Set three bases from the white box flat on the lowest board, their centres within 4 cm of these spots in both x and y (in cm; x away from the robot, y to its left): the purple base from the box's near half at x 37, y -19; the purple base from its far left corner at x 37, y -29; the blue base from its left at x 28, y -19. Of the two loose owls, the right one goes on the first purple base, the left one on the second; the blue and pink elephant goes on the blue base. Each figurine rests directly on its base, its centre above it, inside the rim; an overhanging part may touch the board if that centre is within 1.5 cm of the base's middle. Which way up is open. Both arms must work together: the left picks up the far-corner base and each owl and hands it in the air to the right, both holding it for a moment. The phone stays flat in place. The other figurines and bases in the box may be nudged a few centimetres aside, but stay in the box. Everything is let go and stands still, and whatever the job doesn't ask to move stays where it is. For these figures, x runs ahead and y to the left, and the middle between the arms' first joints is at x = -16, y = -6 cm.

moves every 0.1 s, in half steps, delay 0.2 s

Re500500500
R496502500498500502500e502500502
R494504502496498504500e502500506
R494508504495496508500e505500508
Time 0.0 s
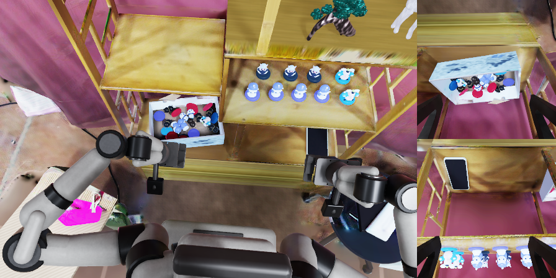C566 R577701322502583556400498507089e611696234 L469725336505596528400502509089e403686268

R490506505493496511500e505500510
R488508503491496513500e505498514
R486508505489494515500e507498515
R487510507489494517500e507498517
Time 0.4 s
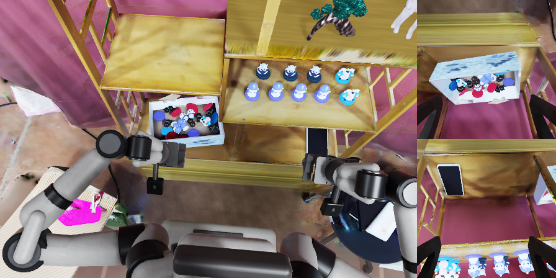C566 R575703323494586551401490505089e611696236 L469725336505596528400502509089e403686268

R485508507487492517500e508498519
R480508506486492521500e508496521
R480506506486492521500e508496523
R478506504484492523500e508496523
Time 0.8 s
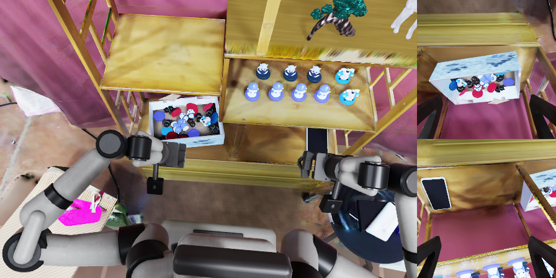C566 R572706324480589542403477502089e613696239 L469725336505596528400502509089e403686268

R476504504482490526500e508494525
R476504504482490526500e510492527
R474502504480490526500e508492527
R472498502480490528500e508490527
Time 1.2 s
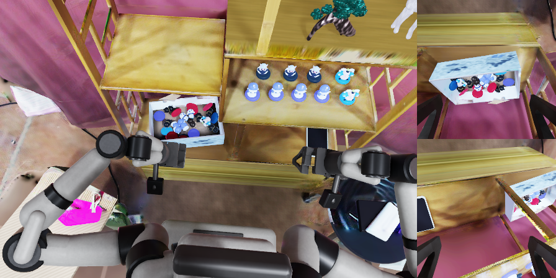C566 R567708324461588528409459501089e615696244 L469725336505596528400502509089e403686268

R474496502480492528500e508488527
R474494500478492530500e508488527
R476496500474492530500e506488528
R476492500474492530500e507486530
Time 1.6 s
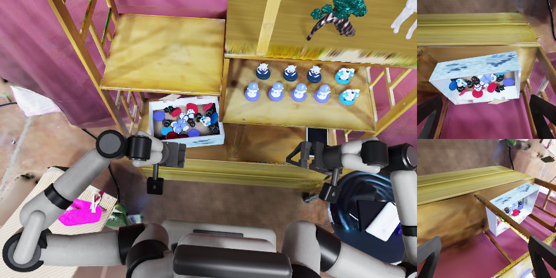C566 R561709324439579509421438505089e616694249 L469725336505596528400502509089e403686268

R478488502476494528500e506484528
R478486500476494528500e506484526
R480486500474494528500e504482524
R482486500472496528500e504482522
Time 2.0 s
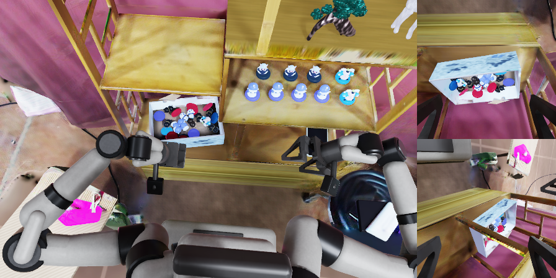C566 R557708324425565493434426514089e617692254 L469725336505596528400502509089e403686268

R484484499472498526500e504480520
R486486499472500526500e502478518
R488488499472500526500e501478516
R490488499472500524500e501478516
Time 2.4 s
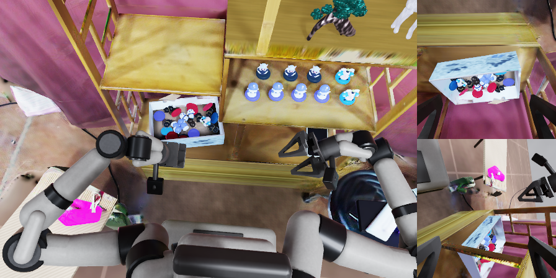C566 R553706323413545480451418530089e618690258 L469725336505596528400502509089e403686268

R490486501472502522500e499478514
R492488501472504522500e499476512
R494490501470504523500e499476510
R498494498470506521500e499476508
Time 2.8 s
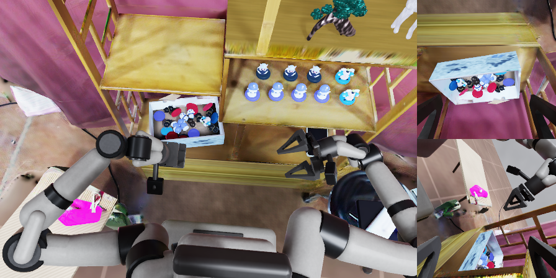C566 R550705322406522473467420549089e618686260 L469725336505596528400502509089e403686268

R500492498473506516500e498474504
R500496498471506516500e498474502
R502500498471508516500e496476502
R502500496473508514500e496476500
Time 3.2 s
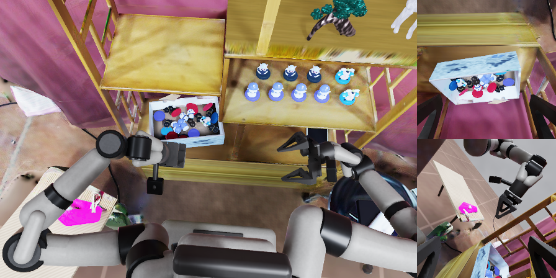C566 R549705321403500475482431570089e617681262 L469725336505596528400502509089e403686268

R502500496475510512500e498478498
R506502496475510510500e498476496
R507506493475510510500e496478496
R505508492477510508500e496480496
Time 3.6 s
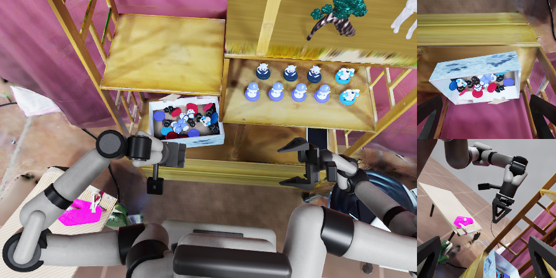C566 R549706320403487482492444582089e616678261 L469725336505596528400502509089e403686268

R505508492479508508500e496480496
R507508491481510508500e496480496
R507508491482508506500e496482494
R505504492484508505500e498484494
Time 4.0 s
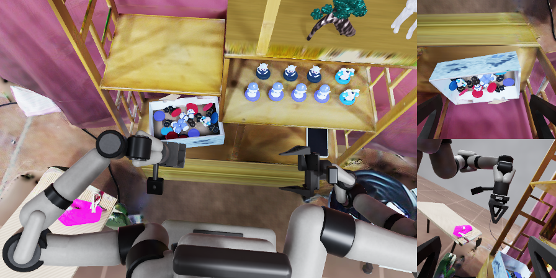C566 R550709317403478491501459591089e616674261 L469725336505596528400502509089e403686268

R507508491484508503500e498486494
R507508491484508503500e498486494
R510506495488508503500e498488494
R508506495490506501500e498490496
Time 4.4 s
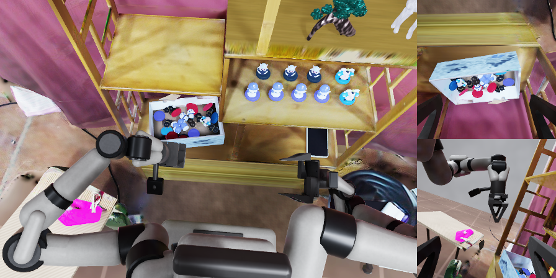C566 R550710315404473499507471595089e615672260 L469725336505596528400502509089e403686268

R506504496492504501500e498490496
R506502498494504501500e498492496
R504502500e500494498
R504502500e500496498
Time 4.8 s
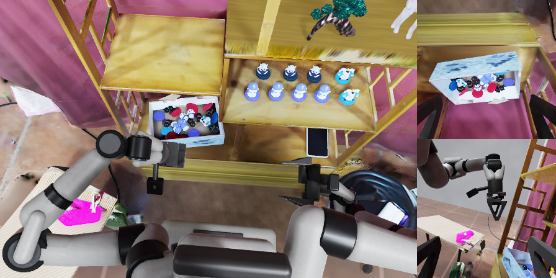C566 R551711314404472503510476597089e615671259 L469725336505596528400502509089e403686268

R504500502
hold
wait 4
Le500500500
L498502504e500498502
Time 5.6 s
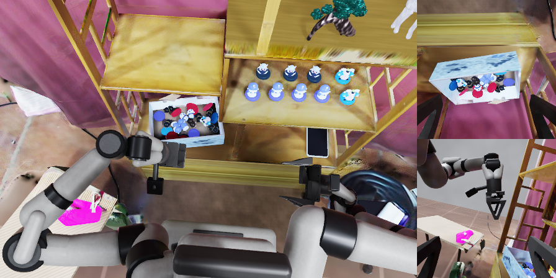C566 R551711314404473503510476597089e614670259 L469725336505596528400502509089e403686269

L497504508500498500500e498498504
L493506515500496500500e499496508
L493504517500496500500e499494510
L492506521500494500500e499492510
L492508525500494500500e499490512
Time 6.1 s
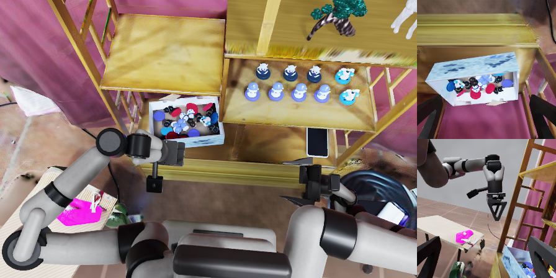C566 R551711314404473503510476597089e614670259 L468726338504596527400502508089e403685270

L490508527500494500500e497490514
L488508529500494500500e497488516
L487508531500492500500e497486516
L489508531500492500500e497484516
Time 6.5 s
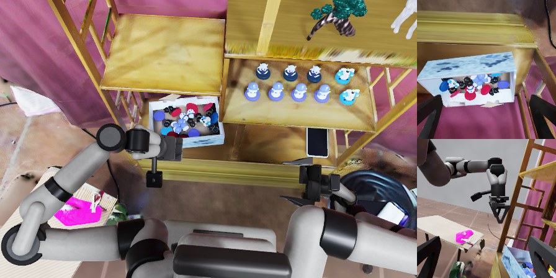C566 R551711314404473503510476597089e614670259 L466729342503597525400502503089e402684272

L489508531500492500500e498482518
L486508529500492500500e497480516
L486508529502492500500e497480516
L490504529504494500500e497478516
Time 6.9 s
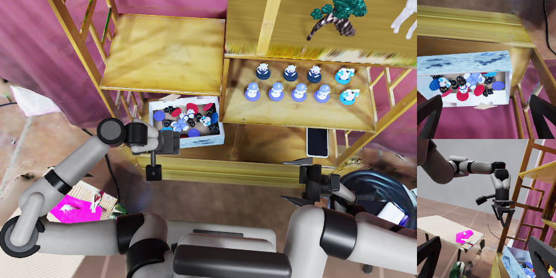C566 R551711314404473503510476597089e614670259 L463733347501597523400502497089e402681275

L496502524502496500500e499476514
L498502520502496500500e499474514
L493510517e499474512
L495512512500496500500e499476510
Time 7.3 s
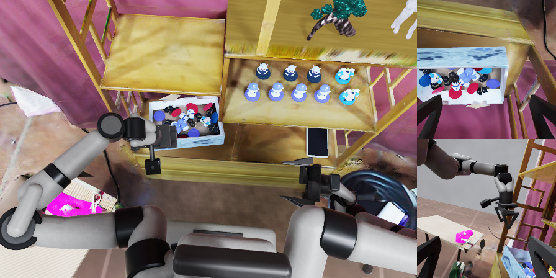C566 R551711314404473504510476597089e614670259 L461734352501597523400502493089e402676278

L501502512e501472508
L502506506502498500500e501472506
L506506499e502472504
L508498501e502472502
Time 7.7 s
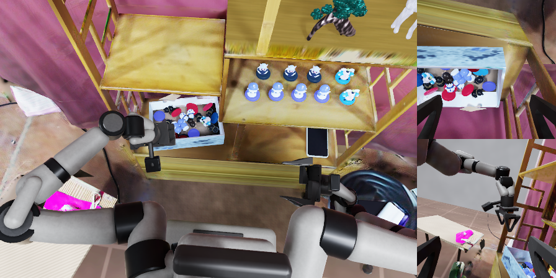C566 R551711314404473504510476597089e614670259 L459739353500598521401503489089e402672280

L510494501e504472500
L509502493e506472498
L511508485e505474494
L515498489e507476491
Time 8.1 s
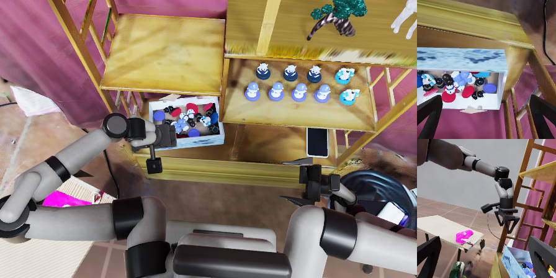C566 R551711314404473504510476597089e614670259 L460741352500598522401503489089e403666280

L513500485504504500500e507474489
L512506479e509476487
L517496485506504498500e509478485
L519490488508504497500e511476487
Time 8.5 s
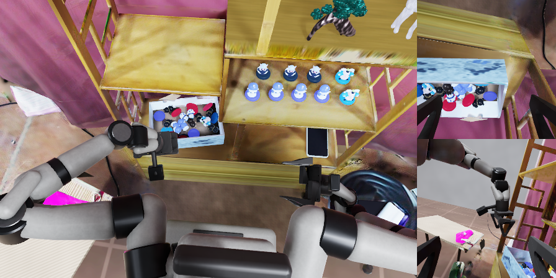C566 R551711314404473504510476597089e614670259 L461744347500598521401502490089e404662279

L519486490508506499500e511476487
L516486495508506499500e511480489
L515492491504504498500e509482491
L510490497506502499500e507484491
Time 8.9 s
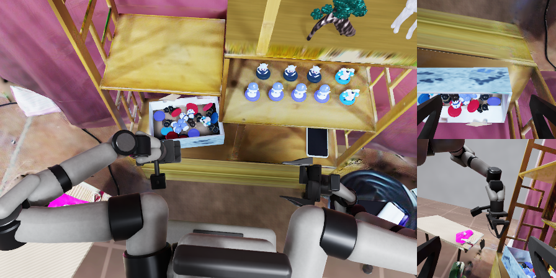C566 R551711314404473504510476597089e614670259 L465745341502598521400504493089e405659277

L512490499508504499500e505486494
L510496495504504498500e503490494
L509498493e504494496
L504498498e502494496
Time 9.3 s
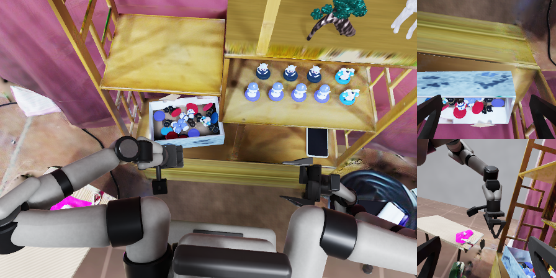C566 R551711314404473504510476597089e614670259 L467744339503597523400505495089e406656275

L504498500e502498498
L502496504e500498500
L502498504
L502498504
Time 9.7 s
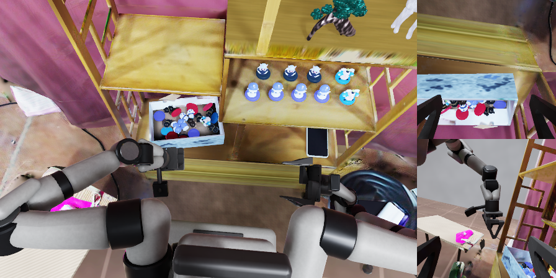C566 R551711314404473504510476597089e614670259 L467744338503597523400505495089e406655275

L502498504
L502498504
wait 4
R498502500496500502495 L502504506500502500495
R496506500492502503495 L505506512500504500495
R490512501487502507492 L506516526498508498492
R486516503481504512492 L511522533496510496492
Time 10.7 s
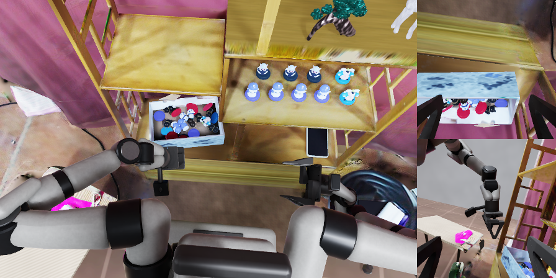C566 R551711314404472505511477597084e614671259 L468744340504597524400505496084e406657277

R484520503477504514492 L514526541494510495492
R480520506475504514492 L519528537492512495492e514538547
R480518506475502516492 L521528538494512495492e518536547
R480516506475502516492 L524518542496514494492
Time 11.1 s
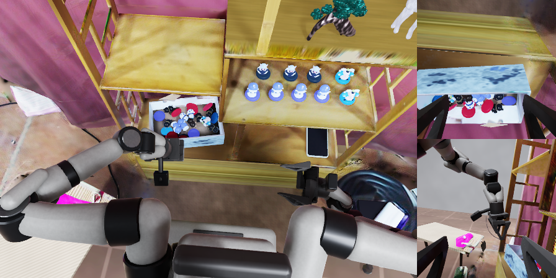C566 R550715315406468512516491598071e614673259 L469750348508598520400508502072e407665284

R478520502475504516492 L522512548498512494492
R478518502475504516493 L517522541496510496492
R478518504475504516500 L521518536496512496492
R480518506477504514500 L523514536494512499492
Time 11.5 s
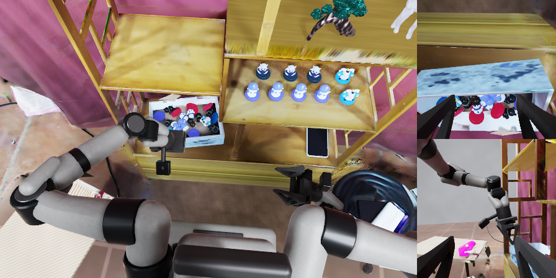C566 R547719316411461522519510598058e614676259 L473753359513598518401511511057e412673294

R480518506475502514500 L521510534494512499492
R480518506475502516500 L521508534494512501492
R478518504477504516500 L519506535496512500492
R478520502475504516500 L519504535496512500492
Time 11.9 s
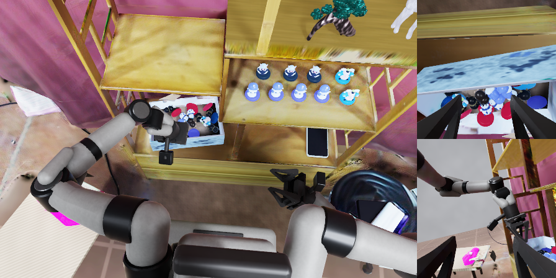C566 R545722318414458529521524595058e614679259 L476756365515598512402513517046e417679301

R478518504475504516500 L519502535496512500492
R480518506475504516500 L521502534496510500492
R478518504475504516500 L521502532496510500492
R478520502475502516500 L521502530496510500495
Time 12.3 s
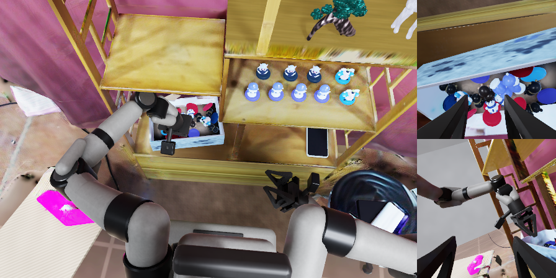C566 R542726319419456540521541589058e614682260 L479757372514599509404512524033e424684308

R478518504477502516500 L518504529496510500500
R480518504477504516500 L520504526496510498500
R478518502475504516500 L518508523494506502500
R478518502475504516500 L517512517494502504500
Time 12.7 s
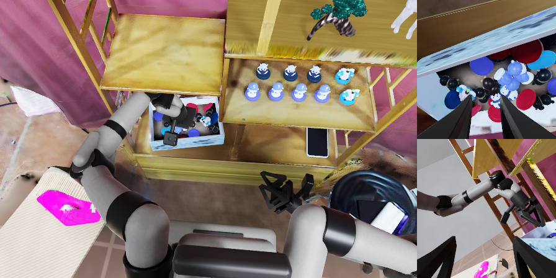C566 R540730320425456549520555581058e613685260 L482758379515599506405512530028e433687314

R478518504477504516500 L519512510495500506500e544482524
R478518504475502516500 L515514509493496511500e544476522
R478518502475502516500 L513510515495494510500
R478518504477504514500 L517508513495494508500
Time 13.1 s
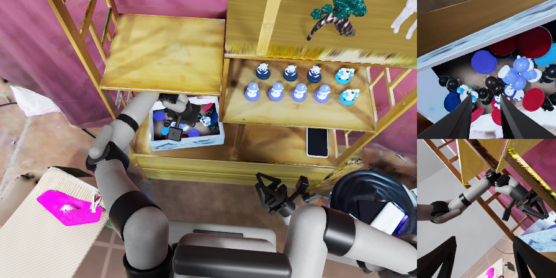C566 R537734321431458558517569570058e613688260 L484761381509600501404509528028e441687319

R478518504475504516500 L517512507493496509500
R476518502475502516500 L512512505493496509500
R476518502475502516500 L512512505495496508500
R478518502477504516500 L510514505497496508500e545486512
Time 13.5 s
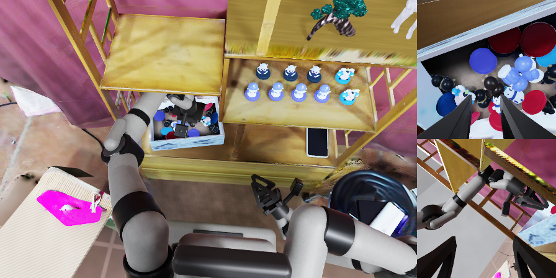C566 R534738323437463568512582556058e612691259 L487764384503600497403503523028e451684323

R482508500485502511500 L506508501e531486507
R484506497489500509500 L504506504
R486506499489500509500 L502508502498500500500
R486508499489500509500 L502514498
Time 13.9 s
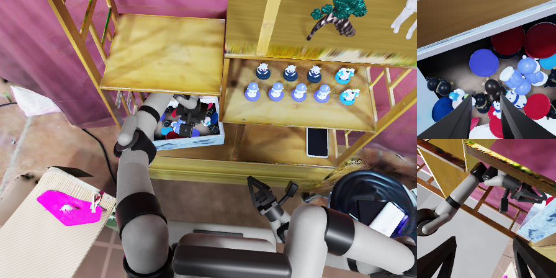C566 R533741323440466573509587548058e612693259 L488765386499600497402500521028e457683325

R484506499489500509500 L503516494
R486504499493500507500 L501516492
R486502497493500507500 L499516490e510496501
R488504497493500507500 L499514492e510494501
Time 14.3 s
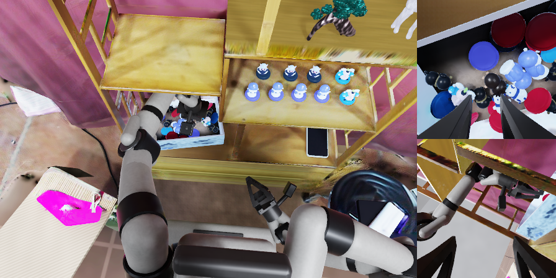C566 R532742324442468575507589544058e612693259 L488766386499600497402500522028e459684325

R488502497493500507500 L496510498
R488502499495498506500
R488500497496498504500
R490498497
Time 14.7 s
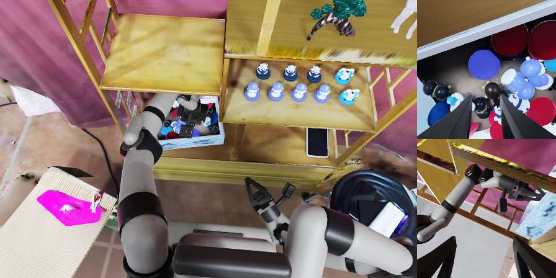C566 R531743324443469576506591541058e612694259 L488769385499600495402500522028e460684325

R492498499
R492498499
R494498499
R496498498
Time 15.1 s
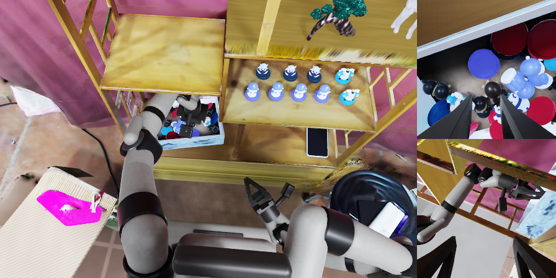C566 R531743324443469576505591541058e611694259 L488769385499600495402500522028e460684325

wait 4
L502510496500502502500
L501520494500506502500
L503534490500512500500
L509546483498516498500
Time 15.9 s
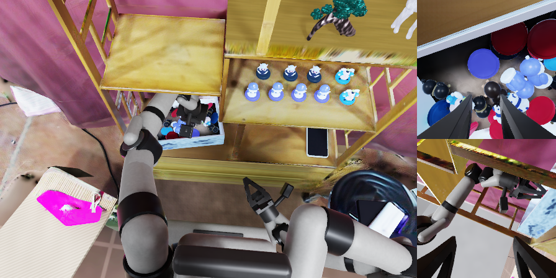C566 R530742324443469576505591540058e611694259 L487770385498600496403499523028e460686325

L508546481498514498500
L509540485500508498500e512514497
L507528493e516500501
L498518500
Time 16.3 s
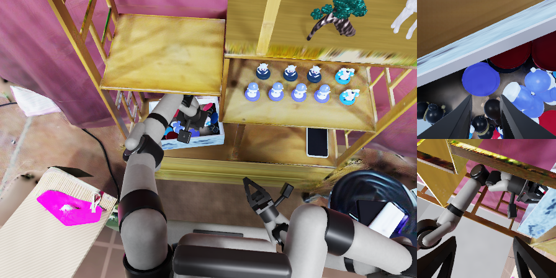C566 R530742324443469576504591540058e611694259 L488779382499600495405501531028e460691324

L501502508502500500525
L504500502500500500525
L504500500500500500514
hold
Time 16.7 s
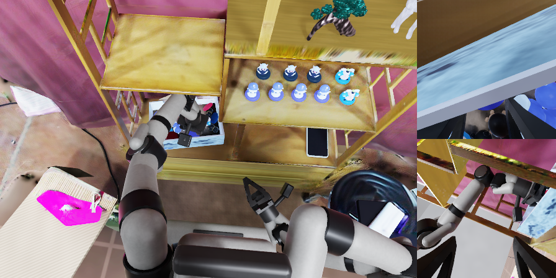C566 R530742324443469576504591540058e611694259 L488781382499600495405500531051e462691324

hold
hold
hold
L498506500
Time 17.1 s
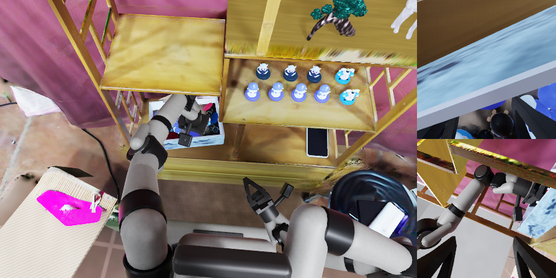C566 R530742324443469576504591540058e611694259 L488781382499600495405500531052e462691324

L500512500
L500514500
L504518498
L502518496e518498502
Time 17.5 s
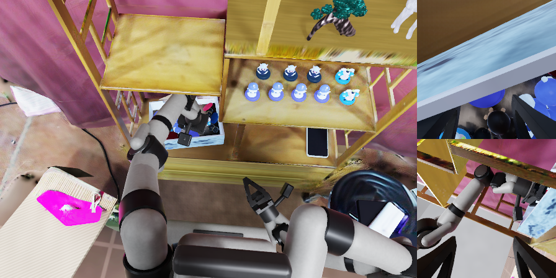C566 R530742324443469576504591540058e611694259 L488782383498600496405499531052e463691324

L502512496e516492503
L500504498
L502502500
L502502500500500500495
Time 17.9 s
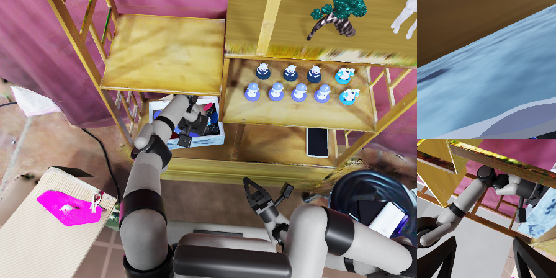C566 R530742324443469576504591540058e611694259 L488784382498600496405499531052e465691325

L502502500500500500495
L502502500500500500492
L498502502500500500492
L496502500500500500492
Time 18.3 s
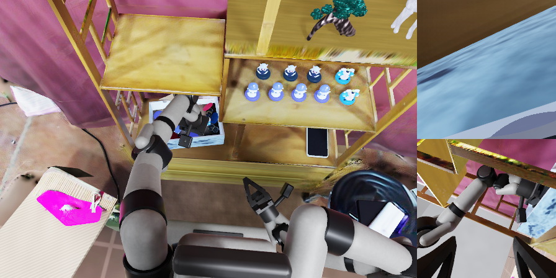C566 R530742324443469576504591540058e611694259 L488784382498600496405500531045e465691325

L500502498500500500492
L502502498500500500495
L498502498500500500495
L500496498500500500506
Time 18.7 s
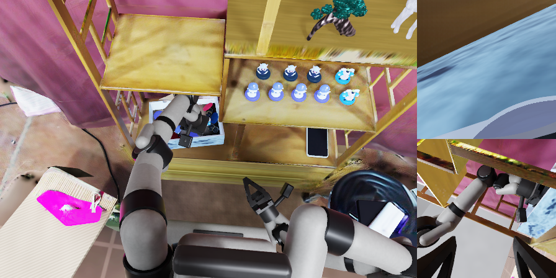C566 R530742324443469576504591540058e611694259 L488784383499600496405500531042e465691325

L498490498
L498472502
L499454506e494464502
L499444506497496492500e488458503
